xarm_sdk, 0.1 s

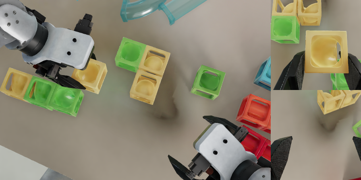R 200 -82 74, 26 72 -65, 94 -34 0, 82. L 235 117 81, 1 -61 -79, -100 -6 3, 45. Camera 126 -17 678, 19 8 -98, 39 -92 0
right.set_servo_cartesian([200.0, -82.1, 74.2, -179.8, -49.5, 70.0])
right.set_gripper_position(850)
left.set_servo_cartesian([235.1, 117.1, 81.1, 178.0, -37.6, -85.5])
left.set_gripper_position(465)

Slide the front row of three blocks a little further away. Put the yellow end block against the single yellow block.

right.set_servo_cartesian([199.8, -82.2, 74.0, -179.6, -49.5, 69.8])
left.set_servo_cartesian([236.5, 114.0, 82.2, 178.4, -37.7, -85.2])
left.set_gripper_position(0)
